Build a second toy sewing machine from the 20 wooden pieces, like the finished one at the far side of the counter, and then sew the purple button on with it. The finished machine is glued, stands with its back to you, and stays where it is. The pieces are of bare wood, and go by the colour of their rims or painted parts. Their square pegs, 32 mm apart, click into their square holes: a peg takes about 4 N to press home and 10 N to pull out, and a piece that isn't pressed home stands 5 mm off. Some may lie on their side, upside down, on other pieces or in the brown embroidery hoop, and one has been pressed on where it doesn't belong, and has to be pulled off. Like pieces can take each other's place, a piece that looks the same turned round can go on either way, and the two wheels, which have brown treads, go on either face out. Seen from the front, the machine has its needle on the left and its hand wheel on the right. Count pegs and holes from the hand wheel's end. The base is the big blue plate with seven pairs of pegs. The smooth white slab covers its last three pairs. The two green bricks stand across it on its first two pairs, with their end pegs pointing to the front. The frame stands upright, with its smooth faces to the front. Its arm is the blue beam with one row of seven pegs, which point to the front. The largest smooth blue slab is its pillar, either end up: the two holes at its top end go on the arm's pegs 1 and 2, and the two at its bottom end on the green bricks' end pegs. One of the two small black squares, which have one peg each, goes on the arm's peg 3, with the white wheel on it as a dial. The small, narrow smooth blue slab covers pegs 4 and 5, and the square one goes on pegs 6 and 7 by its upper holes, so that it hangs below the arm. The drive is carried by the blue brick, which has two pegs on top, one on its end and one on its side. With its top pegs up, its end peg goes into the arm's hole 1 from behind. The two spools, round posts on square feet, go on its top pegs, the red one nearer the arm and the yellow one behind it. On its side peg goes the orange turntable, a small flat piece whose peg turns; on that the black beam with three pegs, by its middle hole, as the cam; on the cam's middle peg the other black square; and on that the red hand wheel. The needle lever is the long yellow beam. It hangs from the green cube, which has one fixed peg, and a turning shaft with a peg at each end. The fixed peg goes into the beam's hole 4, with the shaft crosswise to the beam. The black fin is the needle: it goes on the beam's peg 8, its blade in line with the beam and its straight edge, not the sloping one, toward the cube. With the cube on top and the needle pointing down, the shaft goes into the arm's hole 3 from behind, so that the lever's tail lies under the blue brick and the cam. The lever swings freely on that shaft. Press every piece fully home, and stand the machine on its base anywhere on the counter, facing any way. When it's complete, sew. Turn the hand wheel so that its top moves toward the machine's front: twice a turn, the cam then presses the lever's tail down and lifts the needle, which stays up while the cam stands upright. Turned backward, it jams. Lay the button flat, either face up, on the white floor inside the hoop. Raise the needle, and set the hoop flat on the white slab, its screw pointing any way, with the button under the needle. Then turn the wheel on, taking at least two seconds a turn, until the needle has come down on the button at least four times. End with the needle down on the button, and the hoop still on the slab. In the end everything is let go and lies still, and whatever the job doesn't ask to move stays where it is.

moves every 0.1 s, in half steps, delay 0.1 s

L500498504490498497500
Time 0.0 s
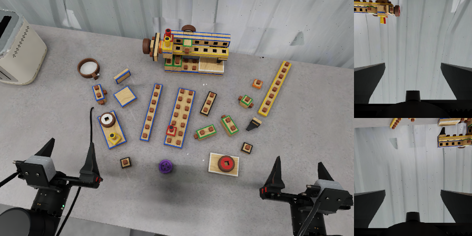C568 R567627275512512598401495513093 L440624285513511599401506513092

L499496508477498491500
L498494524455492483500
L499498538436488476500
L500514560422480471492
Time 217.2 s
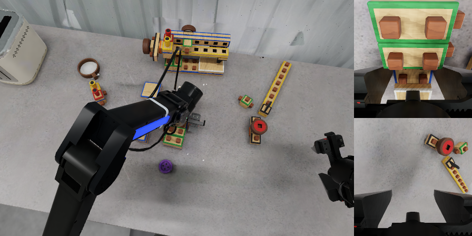C568 R588646278503591541471461588070 L500688320506597524403500523063

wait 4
L500484502
L502466502
L527456514502508500490
L556450528504516498490
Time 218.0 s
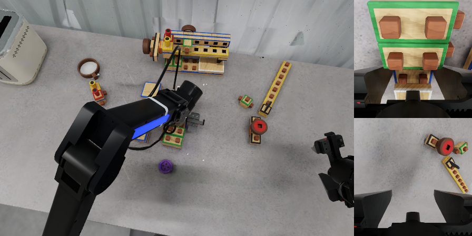C568 R588646278503591541471461588070 L500686321505597523403499522063

L576470535504520496490
L575500519500522500490
L546526501496516500490
L524534494496510500490
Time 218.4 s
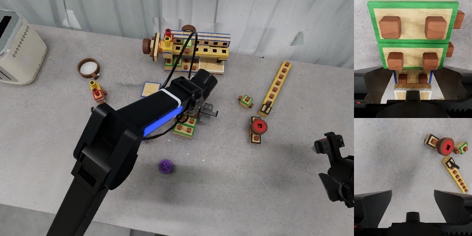C568 R588646278503591541471461588070 L511683327508597525405500531063

L510526495498506498490
L508518499
L510506501
L510504501
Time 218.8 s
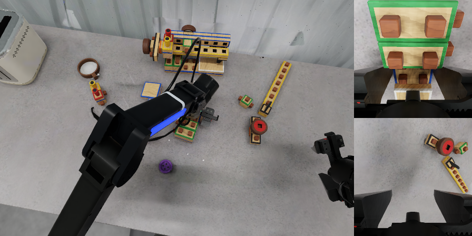C568 R588646278503591541471461588070 L512688326507597522406500533063

L510504501
L510504501
L510504501
L510504501
L510504501
L510504501
L506502500500502498490
L500500498500500500490
L502500498500500500519
L502500498500500500519
L501482492500502500517
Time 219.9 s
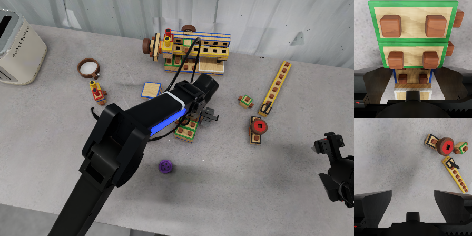C568 R588646278503591541471461588070 L511688326507597523405499533072

L503464486
L491420483498510502500
L481384483500518504500
L435386486497546516500
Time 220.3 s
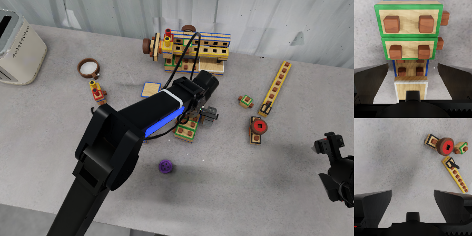C568 R588646278503591541471461588070 L510679325507597522406498534081

L393406489494570526500
L363444485488590535500
L358464481486598533500
L368484473482604529500
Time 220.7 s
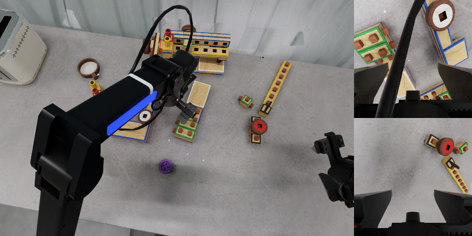C568 R588646278503591541471461588070 L489663325500598518428488568081

L376496468480608525500
L381518462477608520500
L383532458477606516500
L411558460480590507500
